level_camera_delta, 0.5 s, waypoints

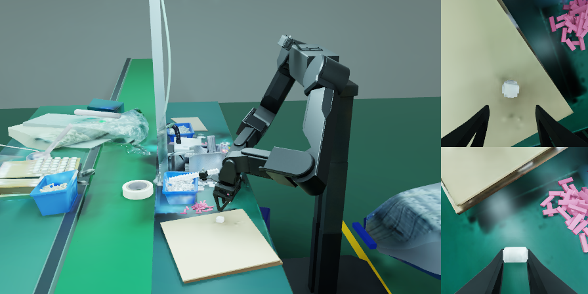R 29 857 1762, -19 76 -62, -95 1 30, 26. L 7 792 1579, -20 98 7, 29 -1 96, 54. Camera 877, 0 34 94, 100 0 0

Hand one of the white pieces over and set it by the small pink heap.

R502502497500499500488 L498500499500500500501
